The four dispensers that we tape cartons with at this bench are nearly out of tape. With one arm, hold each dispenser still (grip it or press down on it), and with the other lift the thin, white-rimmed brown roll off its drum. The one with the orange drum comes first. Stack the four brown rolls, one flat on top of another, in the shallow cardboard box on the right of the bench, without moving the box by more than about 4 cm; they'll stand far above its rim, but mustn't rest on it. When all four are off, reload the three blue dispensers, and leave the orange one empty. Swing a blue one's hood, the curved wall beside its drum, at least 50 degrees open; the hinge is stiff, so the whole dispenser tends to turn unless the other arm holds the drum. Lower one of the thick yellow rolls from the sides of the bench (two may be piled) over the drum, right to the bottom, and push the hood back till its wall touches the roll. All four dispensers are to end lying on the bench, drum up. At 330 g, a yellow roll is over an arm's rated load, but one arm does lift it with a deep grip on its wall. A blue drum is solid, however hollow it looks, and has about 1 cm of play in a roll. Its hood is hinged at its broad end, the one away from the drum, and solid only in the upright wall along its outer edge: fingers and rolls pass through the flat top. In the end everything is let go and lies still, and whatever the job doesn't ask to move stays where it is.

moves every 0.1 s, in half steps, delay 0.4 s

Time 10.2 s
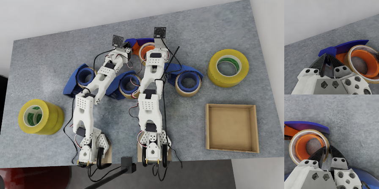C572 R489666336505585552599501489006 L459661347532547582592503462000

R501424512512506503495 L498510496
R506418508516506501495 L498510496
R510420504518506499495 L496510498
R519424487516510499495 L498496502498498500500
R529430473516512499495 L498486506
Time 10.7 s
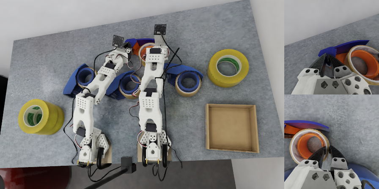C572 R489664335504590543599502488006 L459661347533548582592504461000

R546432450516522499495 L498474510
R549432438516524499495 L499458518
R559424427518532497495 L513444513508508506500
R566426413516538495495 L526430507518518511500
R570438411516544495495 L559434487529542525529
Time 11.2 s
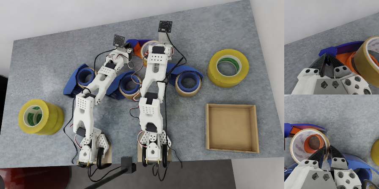C572 R494655328507590542598502480006 L460661346533551580592503460000

R576452413514550493495 L587434470540562534529
R578462412512554491495 L598436458548570536522
R576466407513556489495 L594434456552572534506
R569472403511556488495 L590426456557570529500
R560476405509554486495 L586430452557570525500
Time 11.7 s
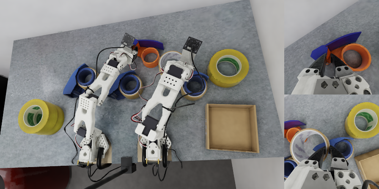C572 R511646306520590539585504447006 L467662340536563569578520441015

R562488409507552486495 L566438467545550512500
R570496413507552484495 L547428490538530498500
R566500417505548484495 L530426507531516489500
R558502417503544484495 L521426517523504481500
R541492432503534482495 L517428521521500479500
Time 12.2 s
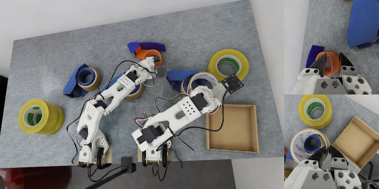C572 R529646279536591523547504412006 L488664322551566555510559420028

R525484445501526482495 L517426521523500479500
R516476467501516482495 L517426523523500479500
R511474480501508484495 L517426523523500479500
R512472495501502484495 L511446517517500485500
R512470501501500484495 L508464510511500488500
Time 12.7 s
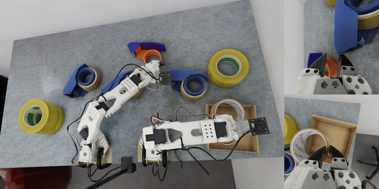C572 R540653258541591507509504400006 L490664319553566553498563422028

R514470501501500482495 L506478506506500494500
R514468501501500482495 L502486504
R512468503501500482495 L500492502
R512468503501500484495
R510474502501500486495
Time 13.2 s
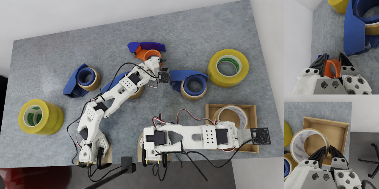C572 R541654254542591504503503400006 L492657321558558557503569427028

R506484500500500492495
R506488500500500494495
R504494500
R502496500
R502496500
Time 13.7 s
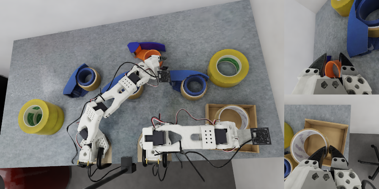C572 R541652254545589504503503400006 L493655322559556558504570429028

hold
hold
hold
hold
R500508496 L502502490492498498500
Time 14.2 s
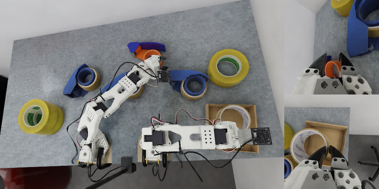C572 R542651254546588504503503400006 L493655322559556558504570429028

R500516492498500500495 L505502482484494493500
R500532490 L507504470474488491500
R499542486498502502495 L510510458464486490500
R496552490 L508506466472488493500
R494560496498500506495 L505506474480492495500
R492556498500500508495 L501506484488496499500
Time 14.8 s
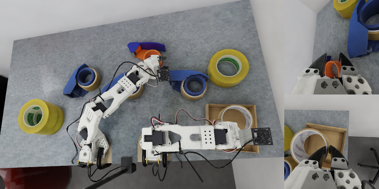C572 R543651253550586504503503400006 L493654320559557557510565425028

R492546498500500506495 L500506494
R492534498 L500504498
R492524498 L500504498
R494516500500500504514 L500504498
R494512500500500504514 L500504498
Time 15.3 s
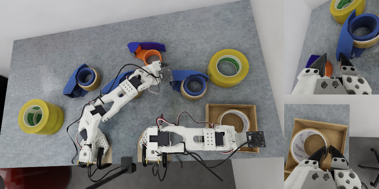C572 R544662252551586502502502400006 L495655314559563551519550416028

R494510498500500504511
R492510500
R492510500
R492510500
R494506498
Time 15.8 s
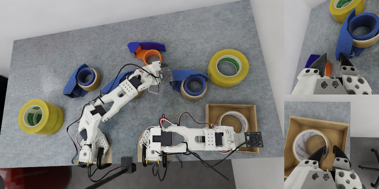C572 R544665252552586502502501400017 L495655314558564550519550415028

R496504500
hold
hold
hold
hold
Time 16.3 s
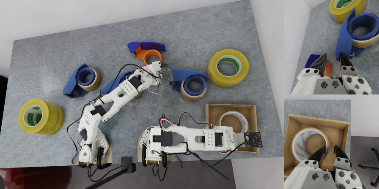C572 R544666251550586502502501400018 L495655314558564550519550415028

hold
L502514498
L504530496498500498500
L504542496
L500552496
R502494502 L500534494498500500484
R504486504500498500500 L500516492498502500484
R505462516502494498500 L500508494500502500476
R503442526502492498500 L500504496500502500485
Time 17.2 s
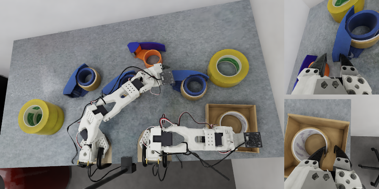C572 R543666251550586502502501400018 L496660313559563550520549415028

R493436556508490494505 L500504498500502500493
R480442585514486497505 L498504498500500500493
R459462600518482501500 L498502498500500500493
R445478606520480501500 L498504498
R425498597518478507500 L493504512506502504493
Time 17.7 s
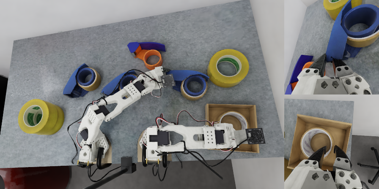C572 R542660255547588505506503400019 L496663312560563549519548415007

R416512586516478511500 L487502523510502508493
R427522567514480509500 L485504529512504511493
R438528551510482506500 L480510533509502512493
R463520530506488504500 L476512535507502514494
R483510515504494500500 L474516535509502516494
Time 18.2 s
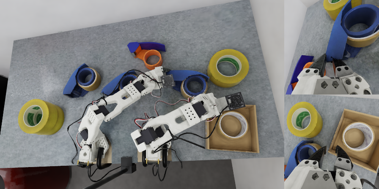C572 R528655281541587527524518405022 L496662312561562550518551416007

R496502510 L475520527505502516494
R498498506 L475524523501500516493
R500496504 L477526515497498512493
R500496502 L480528509494496510493
R500496504 L480530507494496510493
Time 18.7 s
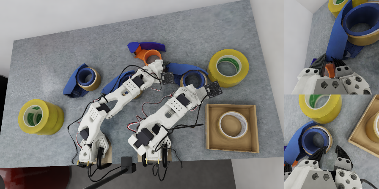C572 R517660290532588535535523409022 L496659319561557555510563423007

R502496504 L480528507494496510493
R502496502 L480530505494496510493
R502496502 L480530507494496510493
R502496502 L484526505494498508493
L488520501496498506493
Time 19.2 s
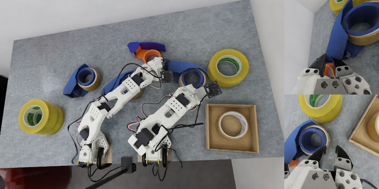C572 R516661290531588535535524409022 L495658320560557556508565425007

L490516500496500506493
L492514500496500506493
L496512498
L498508498
L500506498
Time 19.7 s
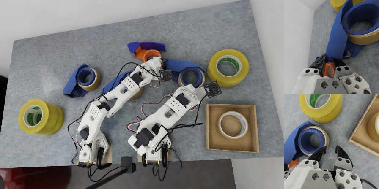C572 R517661290532588535534524409022 L494659322559557557509565425007

L500506498
L500504498
L500504498
hold
L500506500
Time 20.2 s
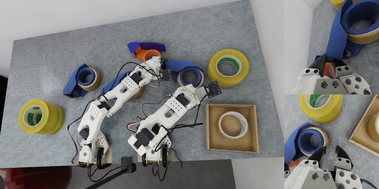C572 R517661290532588535534524409022 L493660322558559557509565424008

L500510502
L502518504500500500493
L502524504
L502522502
L502520500500500500491
L502514498
L504512494
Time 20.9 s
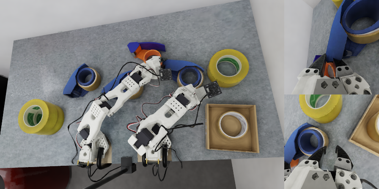C572 R517661290532588535534524409022 L493661323557558558509565425009

L504512494
L502512496
L502512496
L502510494
L502512494
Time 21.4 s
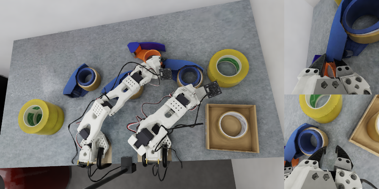C572 R517661290532588535534524409022 L493663324557558558510565425009

L502512494
L502510494
R500506508500496500500 L502512494
R497512516500492500500 L502510496
R497518524498488500500 L502512494
R497522528500486498500 L502512494
R499522522500490498500 L502512494
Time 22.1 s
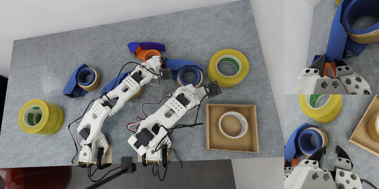C572 R517660291532588536535525409022 L493663324557558558510566425009

R500522510498494500500 L502512494
R506520502496496498500 L502512494
R508522498494494498500 L502510494
R516518503488476489500 L502510494
R520516509483460481500 L502510496
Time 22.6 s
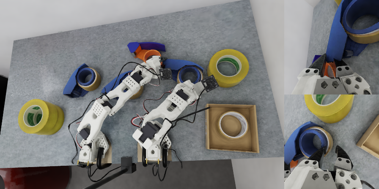C572 R516665296530587539541525412022 L493663324557558558510566425009

R520514511483460483500 L502512494
R514516505481464487500 L504512492
R508516498486480493500 L506510492
R500518492492494502500 L506510492
R499518488492500504500 L504512490
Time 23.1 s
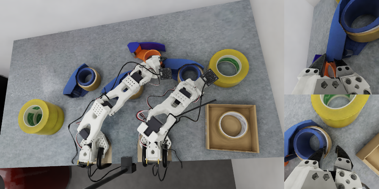C572 R520667299533585541561515422022 L493663325557558559510566425010

R499516488492500504500 L504510490
R499516488492498504500 L504512490
R497518488492498506500 L504510490
R496516490494500506500 L504512490
R498512492494500504500 L504510492
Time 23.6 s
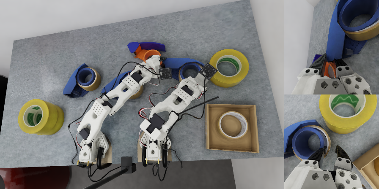C572 R521666301534584542570507429022 L493663325557557559510566426010

R498506496498500502478 L504510490
R498502498500500500478 L504510490
R498502498498500500488 L504512490
R498504498498500502492 L504512492
R498500498498500502492 L504510490
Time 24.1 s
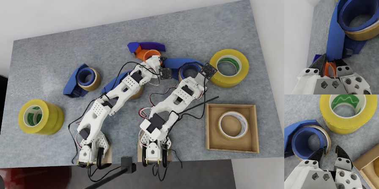C572 R522666301534584542571507430017 L493663325557557559510566426010

R500496500498500502492 L504510490
R504484504498496500492 L504512490
R508472508496494500492 L504512490
R510460510496494498492 L504510490
R510452510498494496492 L504512490
R508442510502494494492 L504512490
R508434510504496494492 L504510492
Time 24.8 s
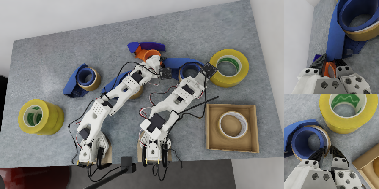C572 R522666301532586540572506430009 L493663325557557559510566426010

R508434502506500492493 L502508494
R510438494506502492493 L502508494
R517450477504510494493 L502500496498500500519
R526458463506518494494 L500494498498500500519
R543464446506530494494 L506484494498502500514
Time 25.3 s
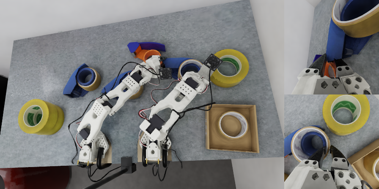C572 R523657302529588537574504432008 L493663325557557559511567426010

R557466433506538492494 L526432505511502486500
R564470417504544492494 L526424505513502487500
R564474405502548494494 L528412505513502485500
R550484404502546494494 L518392509515498481500
R532492407500542496494 L507374514517494477500
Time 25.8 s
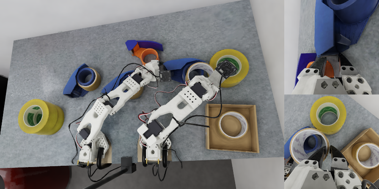C572 R530649291536588531560504420007 L489671323550568553505560420026

R515498427500532496494 L469378515509480478500
R507502442500526494494 L433396511497466482500
R502502464500516496494 L406410506491456484500
R503492480500508492494 L398418499489452483500
R502488492500502492494 L392430487485446485500
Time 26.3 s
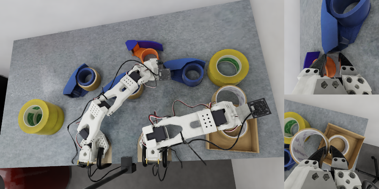C572 R542647267546588514522504403007 L487664321547572550503556417027

R502486498500500492494 L399436481489446485500
R502486502500500492494 L409444474491448486500
R504486502500500492494 L413450468491446488500
R504484502500498492494 L422460460493446488500
R504484500500500492494 L428470459496446490500
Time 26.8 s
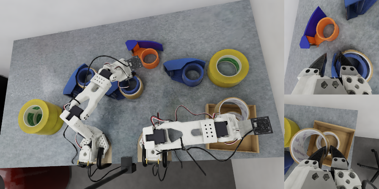C572 R542650259545589508511504401007 L458657317525586545540533414027

R502490500 L453472474504460490500
R502494502 L474472489510472492500
L492466508518486493500
L503464520524496493500
L507462526526498493500
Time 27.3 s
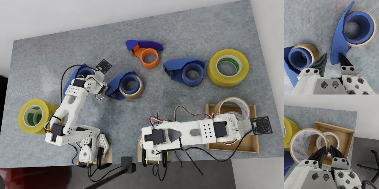C572 R542649259547588509511504401007 L434658302508596527576512436027

L507462526526498493500
L507462524526498493500
L507462526526498493500
L505472518518498495500
L503480512512498497500
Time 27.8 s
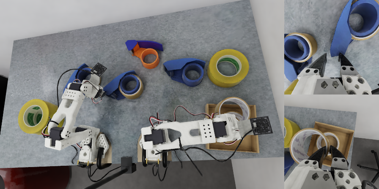C572 R542649259548588509511504401007 L431659299506597523581509442027

L502488508508500498500
L502494506
L502496502
hold
hold
